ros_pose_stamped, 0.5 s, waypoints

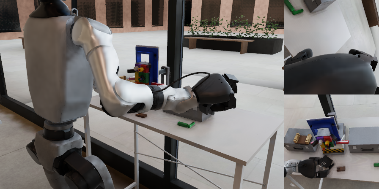R 276 -374 150, 80 4 -60, 55 -44 71, 75, tips -30 42 129, -32 129 127, -56 47 56. L 299 60 14, 50 -35 -79, -48 -87 8, 68, tips 15 38 127, 15 116 132, 44 34 51. Camera -389 -638 381, 72 62 -30, 65 -76 0
right_pose: {position: {x: 0.2760, y: -0.3740, z: 0.1504}, orientation: {x: 0.755, y: 0.480, z: 0.389, w: 0.220}}
right_gripper: {position: 0.0753}
right_thumb: {thumb_x: -0.0295, thumb_y: 0.0418, thumb_z: 0.1291}
right_index: {index_x: -0.0320, index_y: 0.1287, index_z: 0.1266}
right_middle: {middle_x: -0.0563, middle_y: 0.0472, middle_z: 0.0560}
left_pose: {position: {x: 0.2990, y: 0.0596, z: 0.0139}, orientation: {x: 0.919, y: -0.225, z: 0.302, w: 0.116}}
left_gripper: {position: 0.0677}
left_thumb: {thumb_x: 0.0150, thumb_y: 0.0378, thumb_z: 0.1265}
left_index: {index_x: 0.0145, index_y: 0.1162, index_z: 0.1322}
left_middle: {middle_x: 0.0438, middle_y: 0.0341, middle_z: 0.0514}

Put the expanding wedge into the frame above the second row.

right_pose: {position: {x: 0.2762, y: -0.3740, z: 0.1503}, orientation: {x: 0.754, y: 0.480, z: 0.390, w: 0.220}}
right_gripper: {position: 0.0806}
right_thumb: {thumb_x: -0.0295, thumb_y: 0.0419, thumb_z: 0.1291}
right_index: {index_x: -0.0319, index_y: 0.1286, index_z: 0.1266}
left_pose: {position: {x: 0.3012, y: 0.0561, z: 0.0166}, orientation: {x: 0.916, y: -0.228, z: 0.306, w: 0.120}}
left_gripper: {position: 0.0735}
left_thumb: {thumb_x: 0.0149, thumb_y: 0.0386, thumb_z: 0.1266}
left_index: {index_x: 0.0143, index_y: 0.1154, index_z: 0.1322}
